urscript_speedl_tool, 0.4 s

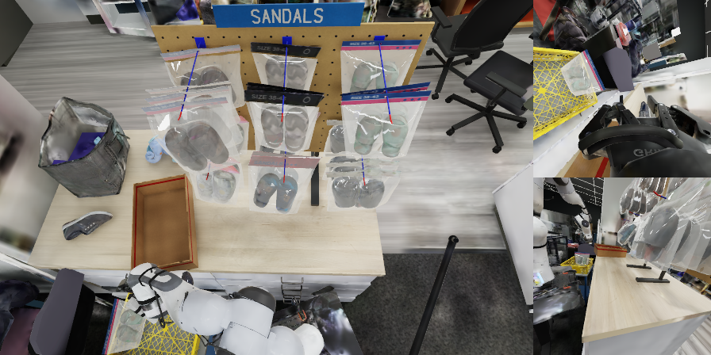R -641 1262 217, -87 48 -2, -46 -82 34, 56. Camera 1447, -6 87 49, 100 6 0

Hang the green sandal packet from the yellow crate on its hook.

speedl(in_tool([0.007, -0.061, 0.103, 0.00, 0.06, -0.04]), a=5)
rq_move(90)
